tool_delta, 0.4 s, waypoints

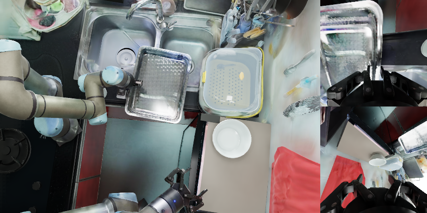R 130 1063 -69, 69 54 48, -57 1 82, 87. L -133 1447 380, 21 97 14, -97 18 18, 36. Camera 1660, 0 98 18, 100 0 0

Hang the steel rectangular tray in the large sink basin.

L500500499501499500464
